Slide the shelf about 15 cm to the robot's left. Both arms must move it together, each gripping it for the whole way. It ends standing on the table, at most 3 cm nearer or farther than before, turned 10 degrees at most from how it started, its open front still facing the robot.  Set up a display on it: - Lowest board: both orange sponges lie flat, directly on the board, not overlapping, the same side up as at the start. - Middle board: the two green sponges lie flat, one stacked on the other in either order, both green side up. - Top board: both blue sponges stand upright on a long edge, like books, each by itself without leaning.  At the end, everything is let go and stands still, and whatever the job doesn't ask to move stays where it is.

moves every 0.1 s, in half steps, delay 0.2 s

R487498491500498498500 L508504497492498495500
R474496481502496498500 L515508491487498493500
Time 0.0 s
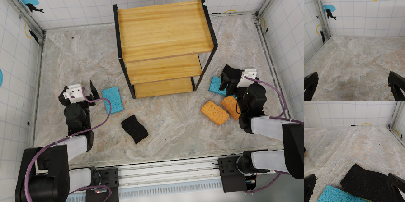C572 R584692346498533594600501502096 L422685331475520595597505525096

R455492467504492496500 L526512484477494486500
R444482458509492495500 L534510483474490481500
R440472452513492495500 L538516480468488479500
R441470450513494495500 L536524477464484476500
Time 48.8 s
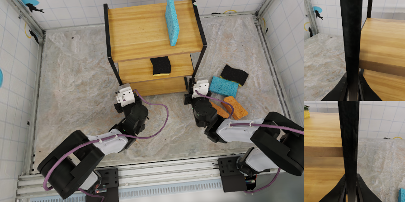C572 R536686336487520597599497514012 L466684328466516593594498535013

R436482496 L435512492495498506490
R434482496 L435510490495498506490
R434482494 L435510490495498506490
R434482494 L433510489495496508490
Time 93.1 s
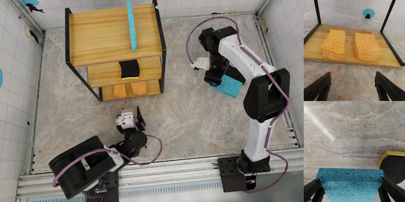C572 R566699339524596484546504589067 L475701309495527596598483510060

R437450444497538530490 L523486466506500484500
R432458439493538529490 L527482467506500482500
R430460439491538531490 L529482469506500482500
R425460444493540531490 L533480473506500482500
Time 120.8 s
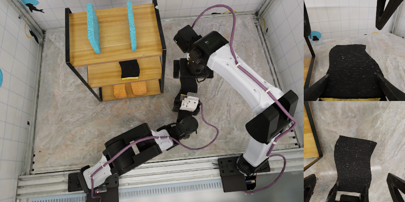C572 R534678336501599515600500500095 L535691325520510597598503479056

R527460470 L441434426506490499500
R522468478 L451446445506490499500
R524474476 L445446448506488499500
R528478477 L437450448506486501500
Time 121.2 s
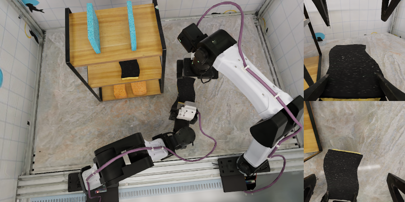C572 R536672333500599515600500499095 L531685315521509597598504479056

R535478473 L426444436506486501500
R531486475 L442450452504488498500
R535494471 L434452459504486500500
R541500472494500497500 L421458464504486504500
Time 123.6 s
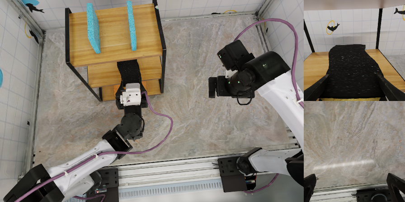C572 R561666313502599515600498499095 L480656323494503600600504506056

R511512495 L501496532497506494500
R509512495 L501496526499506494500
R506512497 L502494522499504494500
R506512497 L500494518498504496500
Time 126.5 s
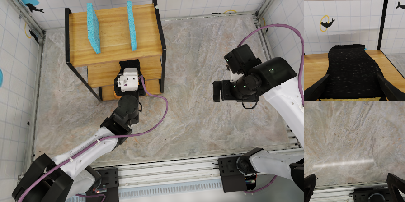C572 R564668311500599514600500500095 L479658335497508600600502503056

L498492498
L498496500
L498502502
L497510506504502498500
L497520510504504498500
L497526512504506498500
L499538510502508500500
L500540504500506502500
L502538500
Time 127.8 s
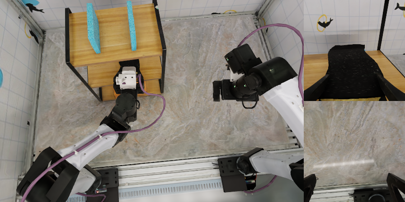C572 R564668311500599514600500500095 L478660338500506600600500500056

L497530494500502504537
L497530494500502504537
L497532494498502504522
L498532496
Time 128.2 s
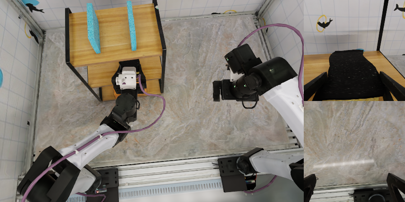C572 R564668311500599514600500500095 L478660338501505600600499499080

L497528486
L496524476
L496518455
L496508439
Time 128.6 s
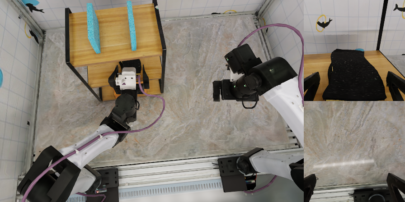C572 R564668311500599514600500500095 L478661337501506600600499499091

L495498423
L490502417497496506500
L488512420493492507500
L489518429491492509500
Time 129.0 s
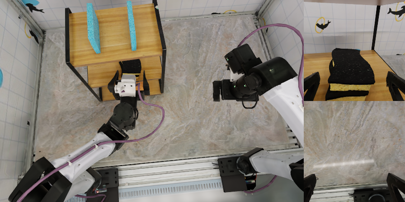C572 R564668311500599514600500500095 L479658329505503600600497495091

L488524443491490511500
L484534458489490511500
L483536466489490513500
L485536468489490511500
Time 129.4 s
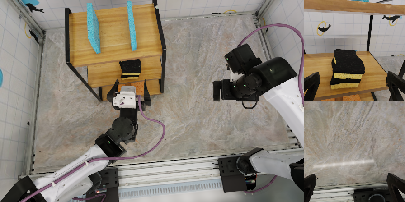C572 R564668311500599514600500500095 L480653319505501600600496495091

L487532469491492511500
L489532471493494509500
L488532475493494509500
L488532475493494511500
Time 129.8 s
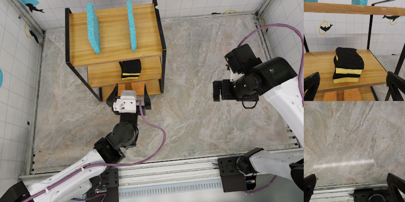C572 R564668311500599514600500500095 L480652315504502600600497496091

L490530475493494511500
L490530479493494509500
L489532485493494509500
L487534489493494509500
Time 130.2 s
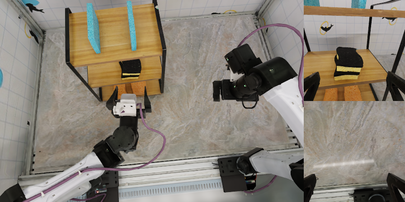C572 R564668311500599514600500500095 L481651313504502600600497496091

L489532491493494509500
L491532491493496509500
L491530491493496509500
L491528491495496508500
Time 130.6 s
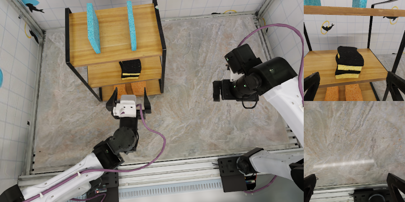C572 R564668311500599514600500500095 L480652312503503600600498497091

L493526491495496508500
L493528491495496508500
L493526491495496508500
L493526491495496508500
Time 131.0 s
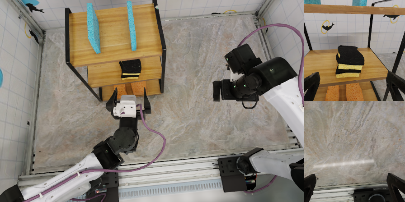C572 R564668311500599514600500500095 L480652312503504600600498497091

L493528491495496508500
L493528491495496508500
L493526493495496508500
L493526493495496508500
L493526493495496508500
L493526493495496508500
L493526493495496508500
L493526493495498508500
L494522495497498506500
L496514496
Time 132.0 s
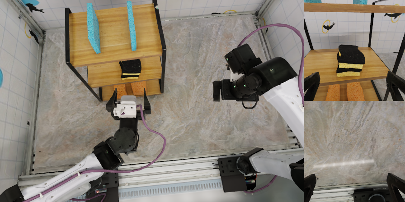C572 R564668311500599514600500500095 L480653311502504600600499498091

L498506498
L500504498
hold
hold
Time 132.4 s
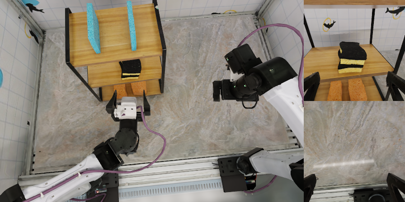C572 R564668311500599514600500500095 L479655311501506600600501499091

hold
hold
hold
hold
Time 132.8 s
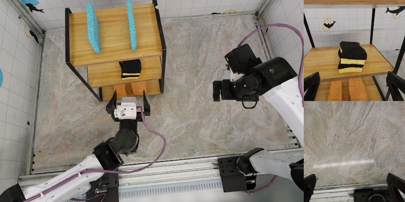C572 R564668311500599514600500500095 L479655311501506600600501499091

done
